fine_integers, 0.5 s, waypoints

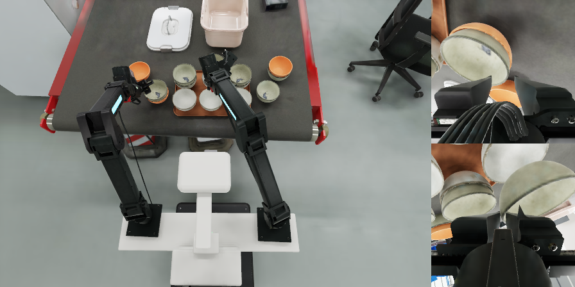R 623 -42 145, 76 -21 -62, 51 78 36, 8. L 541 327 85, 57 -4 -82, -35 89 -28, 35. Camera -42 -40 937, 36 2 -93, 4 -100 -1
62281,-4160,14485,8172,20837,1057,835,54126,32694,8549,-5720,24895,-2322,3501

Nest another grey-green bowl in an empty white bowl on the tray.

62286,-4093,8796,8465,21406,1289,0,54307,32716,6621,-5865,24943,-2220,0
